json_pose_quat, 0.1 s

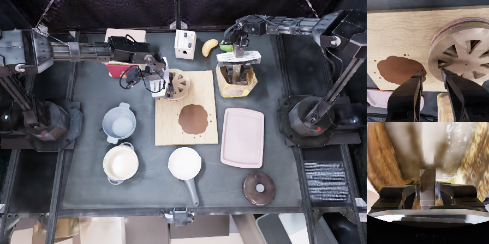R 148 -215 55, -43 -2 -90, 8 -100 -1, 24. L 93 28 82, -11 -23 -97, 99 -1 -11, 25. Camera -282 -15 874, 32 0 -95, -2 -100 -1
{"right": {"position": [0.148, -0.215, 0.055], "rotation": [0.003, 0.974, 0.041, -0.223], "gripper": 0.024}, "left": {"position": [0.093, 0.028, 0.082], "rotation": [0.042, 0.699, 0.704, -0.123], "gripper": 0.025}}

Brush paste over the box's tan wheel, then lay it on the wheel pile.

{"right": {"position": [0.149, -0.214, 0.054], "rotation": [0.003, 0.974, 0.042, -0.222], "gripper": 0.000}, "left": {"position": [0.089, 0.037, 0.123], "rotation": [0.047, 0.698, 0.702, -0.130]}}
